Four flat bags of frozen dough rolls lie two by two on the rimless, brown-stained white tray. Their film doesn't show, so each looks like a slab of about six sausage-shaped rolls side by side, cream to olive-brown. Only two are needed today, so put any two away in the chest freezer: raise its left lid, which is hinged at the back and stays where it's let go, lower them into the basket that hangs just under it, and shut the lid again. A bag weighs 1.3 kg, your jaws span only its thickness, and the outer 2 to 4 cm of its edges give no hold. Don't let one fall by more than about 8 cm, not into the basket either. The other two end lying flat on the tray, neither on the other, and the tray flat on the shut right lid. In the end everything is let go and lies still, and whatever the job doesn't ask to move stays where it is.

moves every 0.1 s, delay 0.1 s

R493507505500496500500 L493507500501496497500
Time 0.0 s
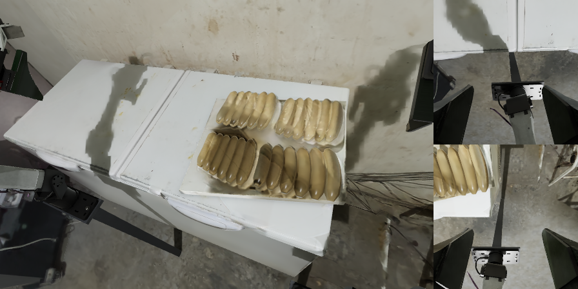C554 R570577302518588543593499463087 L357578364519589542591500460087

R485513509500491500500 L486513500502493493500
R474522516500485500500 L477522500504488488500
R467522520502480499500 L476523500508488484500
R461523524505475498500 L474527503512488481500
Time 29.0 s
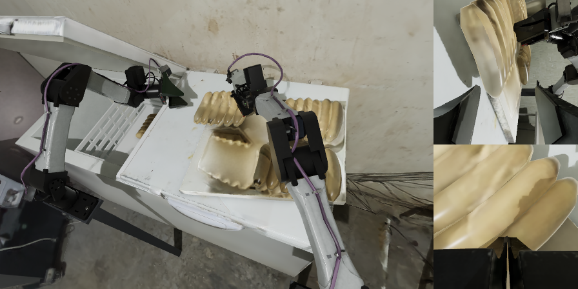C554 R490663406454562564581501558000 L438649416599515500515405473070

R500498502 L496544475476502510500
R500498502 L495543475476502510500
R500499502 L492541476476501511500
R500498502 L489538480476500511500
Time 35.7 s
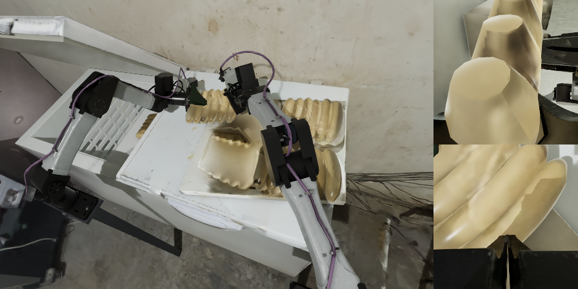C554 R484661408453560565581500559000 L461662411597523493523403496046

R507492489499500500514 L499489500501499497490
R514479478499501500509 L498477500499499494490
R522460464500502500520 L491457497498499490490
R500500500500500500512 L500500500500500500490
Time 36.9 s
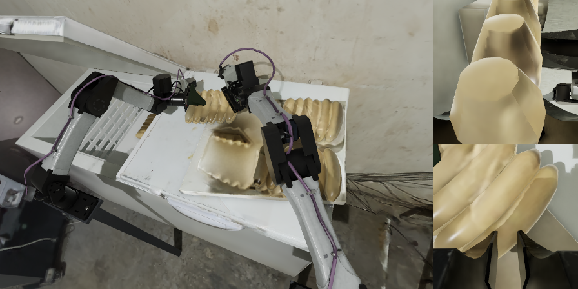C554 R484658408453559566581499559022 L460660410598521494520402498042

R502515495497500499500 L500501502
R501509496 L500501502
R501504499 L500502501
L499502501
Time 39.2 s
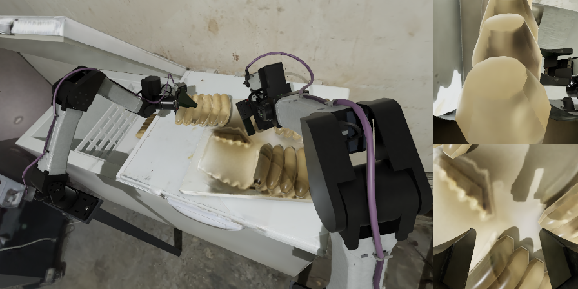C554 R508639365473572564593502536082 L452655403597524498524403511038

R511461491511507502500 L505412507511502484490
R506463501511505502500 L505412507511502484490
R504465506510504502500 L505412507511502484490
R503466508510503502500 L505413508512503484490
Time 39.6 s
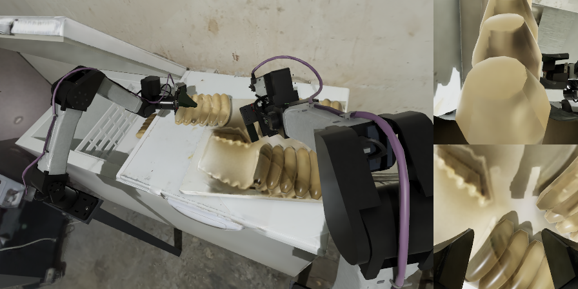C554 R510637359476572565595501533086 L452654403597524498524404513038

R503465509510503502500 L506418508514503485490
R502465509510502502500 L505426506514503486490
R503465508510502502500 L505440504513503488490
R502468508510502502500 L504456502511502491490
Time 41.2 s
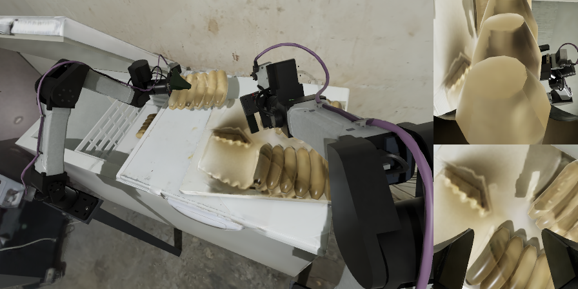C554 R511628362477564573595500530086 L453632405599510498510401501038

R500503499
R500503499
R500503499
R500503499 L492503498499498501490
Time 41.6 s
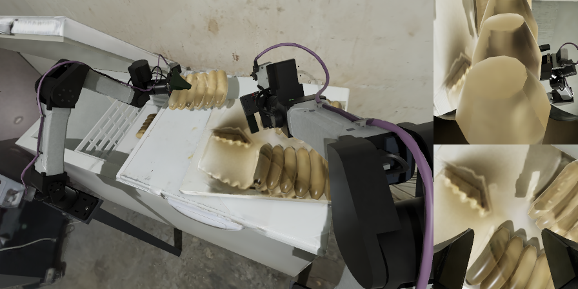C554 R511628362477564573595500530086 L453633405599510499510401500038

R500503499 L484505496499496501490
R500503499 L469508493499491503490
R500503499 L455509491500487503490
R500503499 L441506490502483503490
R500503499 L434502492506480502490
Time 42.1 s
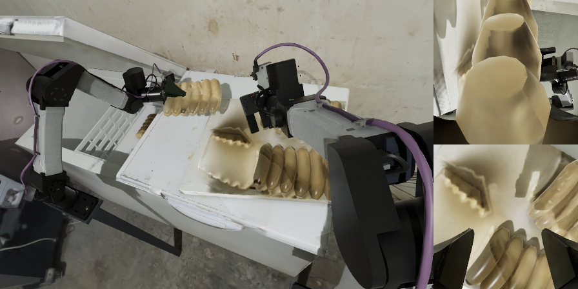C554 R511628362477564573595500530086 L444639402598517506517402509038

R500503499 L426500490508477503490
R500503499 L423501488509477503490
R500503499 L423504489508476504490
R500503499 L424506490508476504490
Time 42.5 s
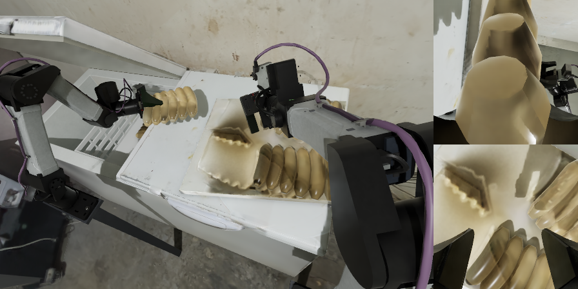C554 R511628362477564573595500530086 L419642400591525532521403515038

R500502499 L427507499507476504490
R500502499 L429506507507475504490
L432502522507474503490
L433499532508473503490
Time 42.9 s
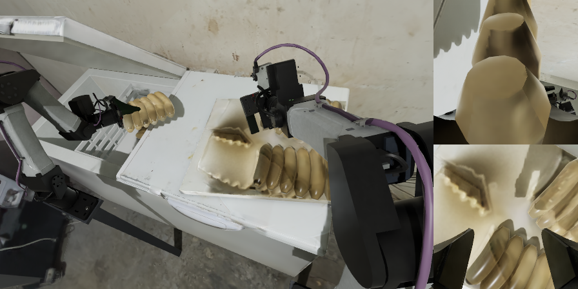C554 R511628361477565573595500530086 L394646402575531558522405522038

L434497540508473502490
L435496545508472502490
L437496550508472502490
L437498554508472501490
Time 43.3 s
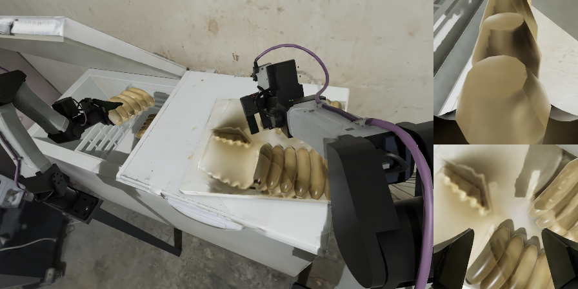C554 R511629361477565573595500530086 L371646416550532580520405525038

L444514552504475500490
L451529549501477500490
L467550543498483500490
L480562539496488500490
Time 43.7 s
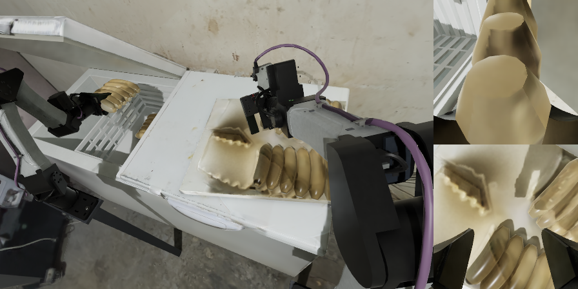C554 R511629361477565573595500530086 L352648434527530592517405526038

L495572537496494500490
L505576535496498500490
L514575536
L518572536500501500490
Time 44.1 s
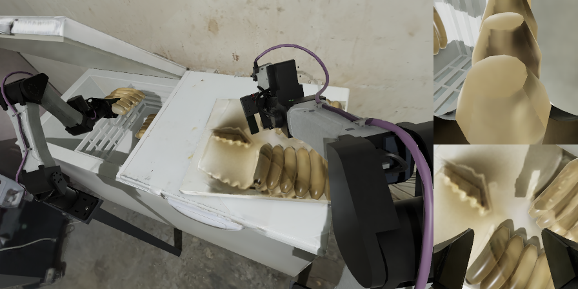C554 R511629361477565573595500530086 L348670448520538590517408535038

L519568536
L517565535503499500490
L513560529506498499490
L509557522507498498490
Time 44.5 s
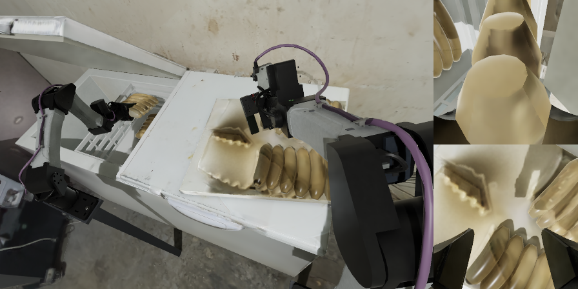C554 R511629361477565573595500530086 L354692461522540589519409537038

L505553509506497497490
L502551500506497497490
L501557486500497497490
L501563476496497497490
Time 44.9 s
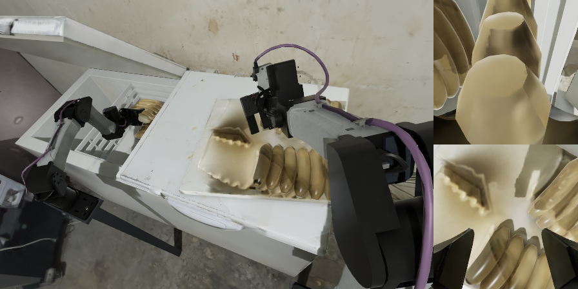C554 R511629361477565573595500530086 L355710466521540589519409537038

L502546478497497497537
L502527484500498498537
L502511491503499499531
L503521483
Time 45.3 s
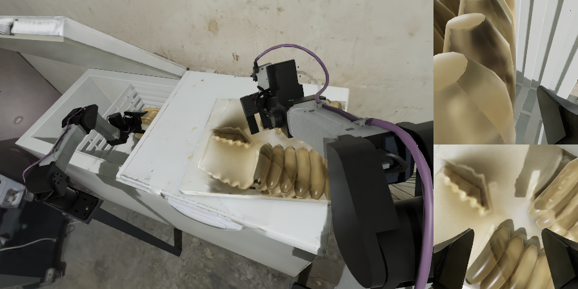C554 R511629361477565573595500530086 L355718465520540589515409538075

L504526479497500500500
L504527478497500500500
L504527479497500500500
L501535463488500502500
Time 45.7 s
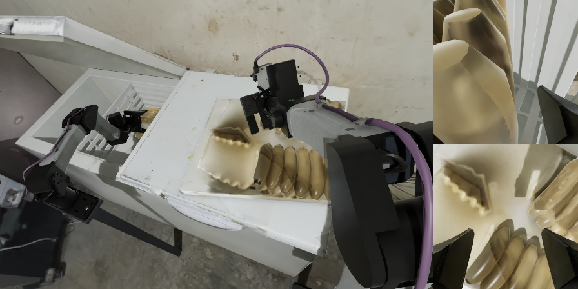C554 R511629361477565573595500530086 L355717465520539590515408536076

L498544448478500503500
L495553428467500505500
L491554420460500507500
L487541416457502508500
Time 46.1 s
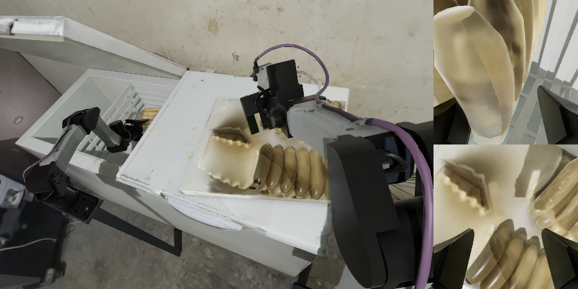C554 R511629361477565573595500530086 L356725453520547586516412545075

L487543403452503509500
L485527402453504508500
L485517400454504507500
L484502401458503504500
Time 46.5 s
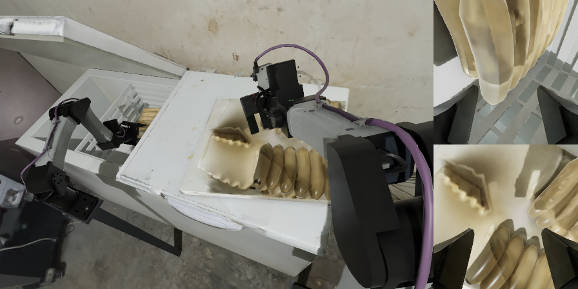C554 R511629361477565573595500530086 L353721441518564575523423560075

L484489403461502501500
L484478408466499498500
L486471412469496495500
L488468415472494492500
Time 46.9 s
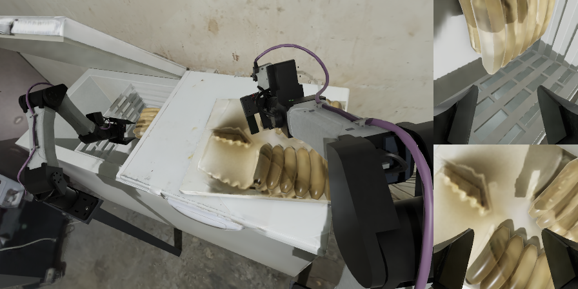C554 R511629361477565573595500530086 L346703432515570569524429567075

L490468416473493490500
L491469416473492488495
L492471417473492486495
L494473417472492486500
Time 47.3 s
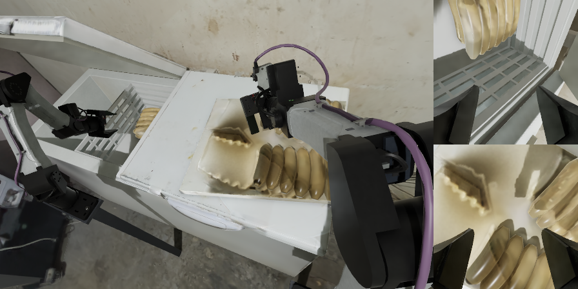C554 R511629361477565573595500530086 L337676426512566574518425564072

L496476416472492485500
L499479415471492484500
L501483414471492483500
L502487416471493481500
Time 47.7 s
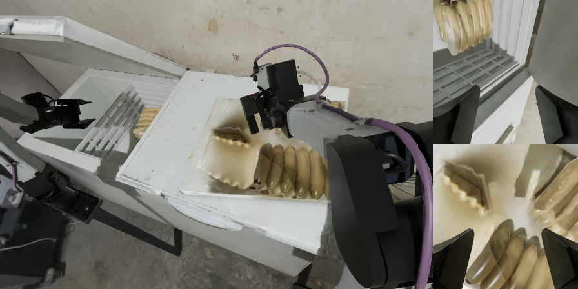C554 R511629361477565573595500530086 L329651421506560580512420559071

L504491417471493480500
L505492420471494478500
L505488426472495478500
L507491440475497480500
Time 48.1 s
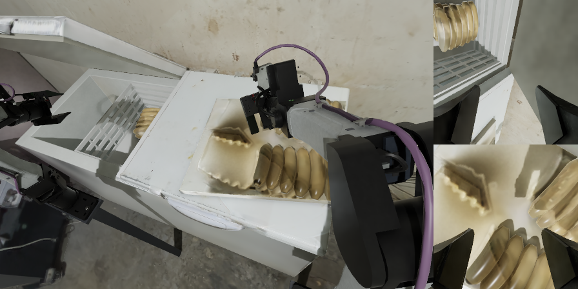C554 R511629361477565573595500530086 L318625409499556583503417556071

L512498449477498480500
L516509455477499480500
L515511459478499480500
L512506465480498482500
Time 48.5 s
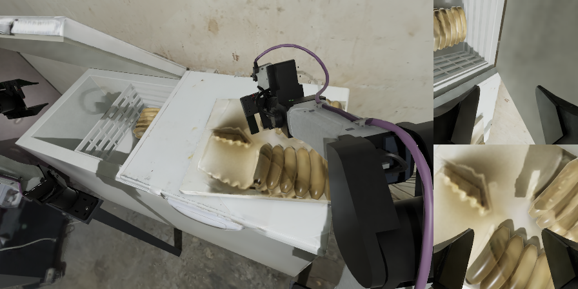C554 R511629361477565573595500530086 L312607405496553585500415553071

L511501470482498484500
L510499474483497484500
L508500476483497484500
L508501480483496483500
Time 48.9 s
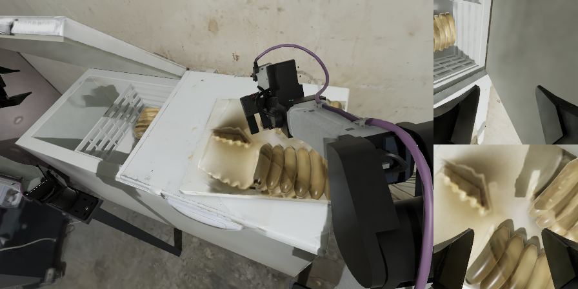C554 R511629361477565572595500530086 L308591405493548587501412548071

L507502484483495482500
L506505488483495481500
L504510491482494481500
L502516494480494480500
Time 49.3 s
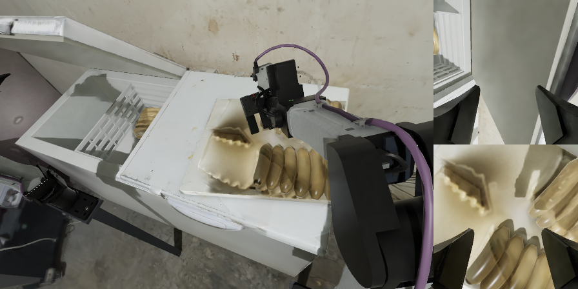C554 R511629361477565572595500530086 L306572407489539591505408540071

L499520495479493480500
L498521497479493481500
L497522498479493481500
L495512501481492482500
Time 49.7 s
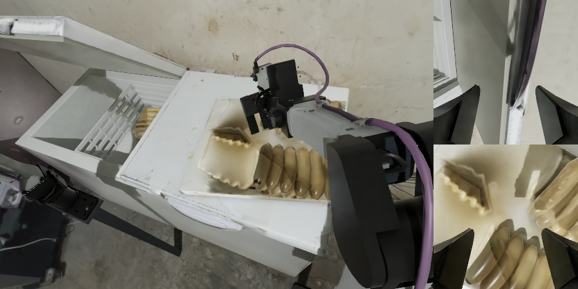C554 R511629361477565572595500530086 L304555410486532594506406533071

L493504504483491483500
L493506503484492483500
L493513502483492483500
L492540500479493481500
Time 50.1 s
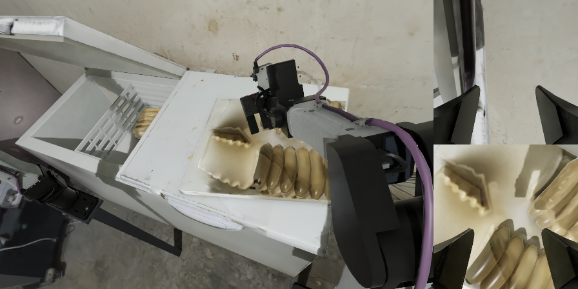C554 R511629361477565572595500530086 L303532413483520596509403522071

L492561500475494479500
L491576500473495478500
L491576500473495479500
L491573500474495481500
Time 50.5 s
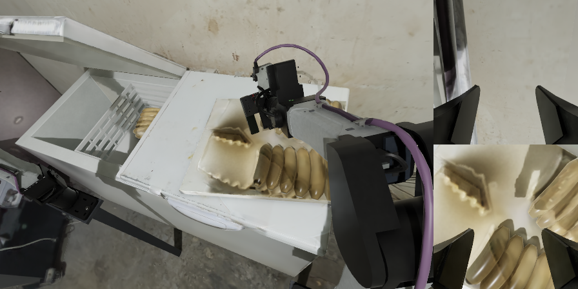C554 R511629361477565572595500530086 L303527414482518597508402520071

L492571499475495481500
L494567498476496482500
L499559495478497484500
L504548492482499486500
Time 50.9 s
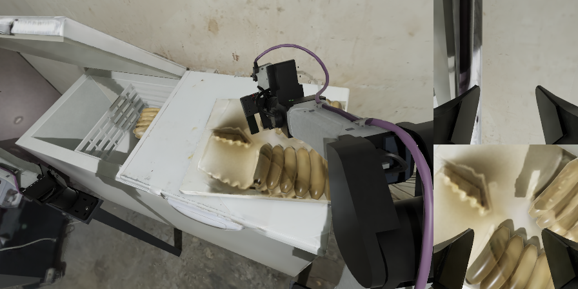C554 R511629361477565572595500530086 L299534416480526594502404527071

L507537490485500488500
L508528490488500490500
L508521491491500492500
L507516492493500494500
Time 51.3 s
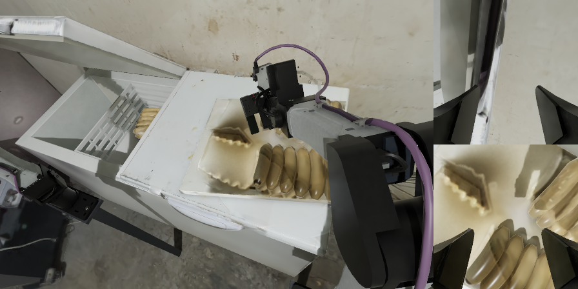C554 R511629361477565572595500530086 L299541415480535592496406535071

L506513494494501495500
L505507494496501496500
L504503496
L503499498
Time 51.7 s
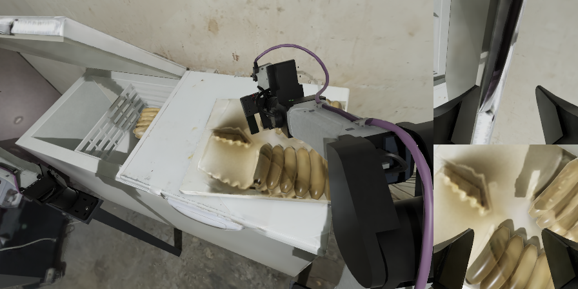C554 R511629361477565572595500530086 L300545414482542589490409541071

L502496499
L501495499
L501494500
L501494500
